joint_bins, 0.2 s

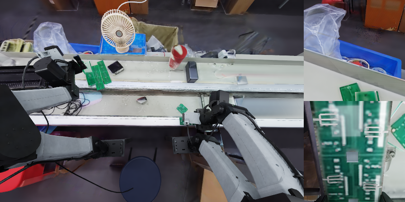R joints -18 60 24 -53 0 -104, 119 -269 11, 1 -1 -100, 100 -6 1, 44. L joints 21 97 38 46 0 -1, 433 397 143, 91 35 -24, 37 -93 2, 97. Camera 63 -1 559, 31 -4 -95, -4 -100 3

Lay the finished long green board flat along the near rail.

130 127 128 128 128 127 83 132 129 131 125 129 129 255
